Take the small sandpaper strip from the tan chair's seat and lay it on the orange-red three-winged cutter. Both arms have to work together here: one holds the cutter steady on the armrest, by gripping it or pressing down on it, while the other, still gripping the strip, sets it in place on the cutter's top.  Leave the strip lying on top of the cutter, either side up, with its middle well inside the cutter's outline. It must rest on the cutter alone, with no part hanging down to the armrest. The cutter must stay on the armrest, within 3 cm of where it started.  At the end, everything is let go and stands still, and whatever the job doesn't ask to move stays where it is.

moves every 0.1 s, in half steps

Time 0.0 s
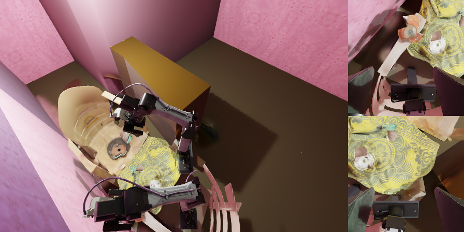C556 R449703363454589501499498600087 L448701264452588499497499600087

R486520498498506500487 L506516503505488497460
R474540496494510497487 L511532506509476493460
R465562493493516495493 L513540508511466493460
R459570490491518493500 L517530510512462498460
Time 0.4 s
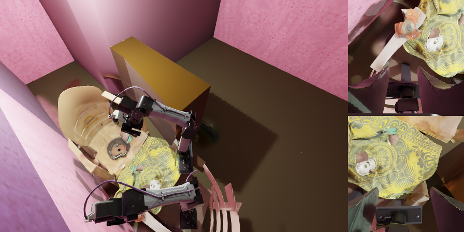C556 R444709363454589501503501600074 L449709265459591498486495599031

R461568489491518493500 L516520512510464501464
R459570490491520491500 L516518512510464501484
R459572490491522493500 L516522512510464499500
R461568490491520493500 L515524510510466499505
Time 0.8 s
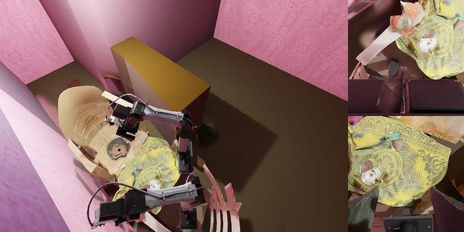C556 R437721361456590500512506599074 L451714266463593496469491595001

R463572491491522491500 L513524510510466499505
R457572492491522493500 L513524510510464499500
R461570490493520493500 L511522510510466501500
R461574490491520491500 L511522510510466501500
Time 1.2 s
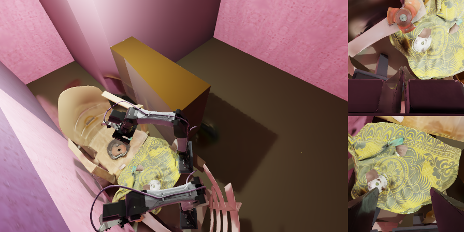C556 R430732361459591500522510597074 L453721267467594495453488587001

R459574488491520493500 L509522509510464499500
R461570490493520493500 L509520507508466499500
R463574489491520491500 L505522505508464499500
R459574490493522493500 L506524503510464499500
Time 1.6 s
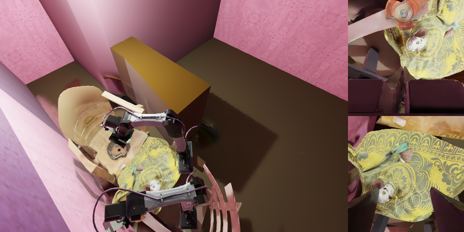C556 R422743360461592500532513594074 L455726268472596495438486577001

R461572490493520493500 L506522501510466499500
R463576489491522491500 L506522501510464499500
R461576489491522491500 L504520499510462499500
R463572489493520493500 L505518497510464499500
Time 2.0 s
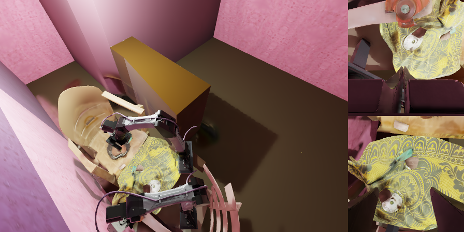C556 R416755359465594499542516589074 L456732269477597496426485566001

R459572488491522493500 L503520496510462499500
R455570488491524495500 L501524496510462499500
R455564488491524495500 L501524496510464499500
R449562487490526497500 L499530494512462500500
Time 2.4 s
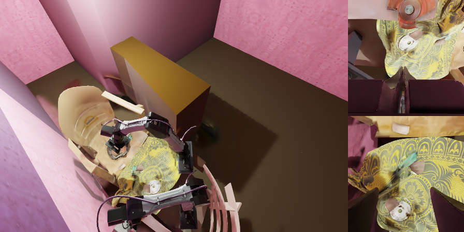C556 R411768358471596499553518583074 L457737268481598496415485551001

R443558486490526499500 L497536492512460498500
R445554486492524501500 L497536494513464496500
R450560485492518499500 L495538493513464496500
R450564483494514501500 L493542491515464494500
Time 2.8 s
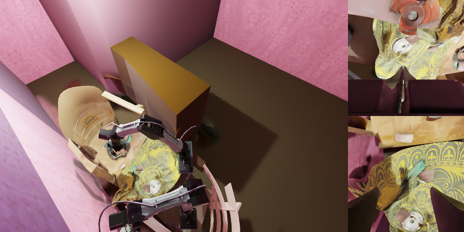C556 R405779357472596498562519576074 L457743267484599497407486535001

R448560483496510501500 L495540491515466494500
R454564481496510499500 L493540491515464494500
R450568481496510501500 L489540490515464496500
R452564483496510501500 L491540491515464494500
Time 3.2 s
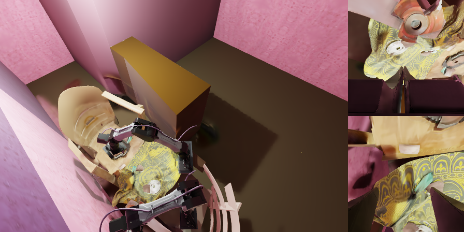C556 R398790355473596498566520572074 L456751265488599500402488518001

R456570484494510499500 L491540489515464494500
R458566484494510501500 L490538488515464494500
R458562482496510501500 L488534488513468496500
R470544484496508501500 L491524493511476495500
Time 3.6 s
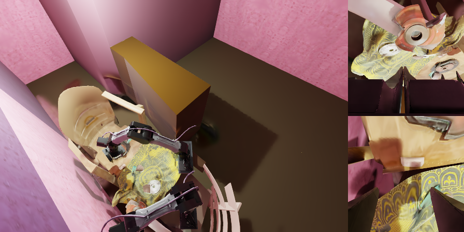C556 R394802355475597497570520568074 L455757262491600504400491501001

R470534482496506501500 L493520495510478497500
R472528484495506503500 L491518493510480497500
R472528486497504504500 L493518493510480497500
R478530485498504502500 L493516493508482499500
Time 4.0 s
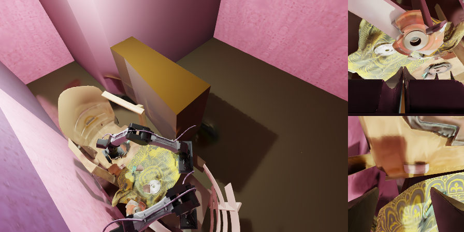C556 R391806354475597497573521565074 L454760261493600506401493492001

R480526485 L493512495506486499500
R480522487 L495512495506488499500
R480520487498502502500 L495512495506488499500
R479520489 L495510495506488501500
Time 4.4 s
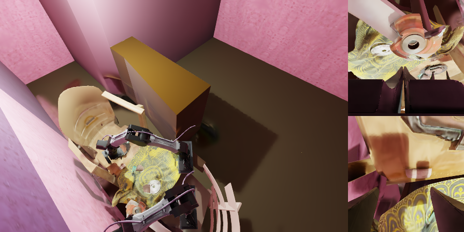C556 R390809353475597497574521564074 L453761261493600507401494487001

R482520487 L495510495506488499500
R488516488 L496508497506490499500
R490512488 L496506497506492501500
R491506489 L496502497504494503500
